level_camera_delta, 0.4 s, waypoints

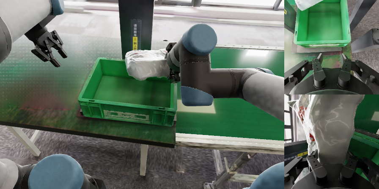R 113 447 559, -10 79 61, 13 61 -78, 71. L -313 434 587, 42 91 -6, -16 1 -99, 50. Camera 702, 2 73 68, 100 -2 0

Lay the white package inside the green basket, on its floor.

R328504465498535500462 L500500500500500500499
